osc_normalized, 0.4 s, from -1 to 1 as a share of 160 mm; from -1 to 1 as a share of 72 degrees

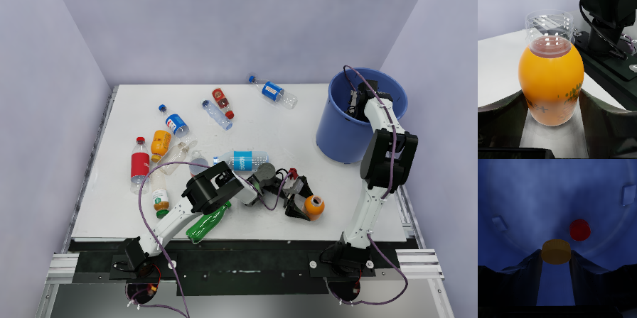R 427 -388 59, 22 -1 -97, -19 -98 -3, 35. L 171 -234 40, -53 -85 7, -85 53 -3, 63. Camera -174 15 951, 51 0 -86, -1 -100 0

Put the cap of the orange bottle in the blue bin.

[-0.002, -0.002, -0.001, -0.001, -0.002, -0.001, 1.00, 0.001, -0.001, 0.001, 0.000, 0.000, 0.000, 0.50]
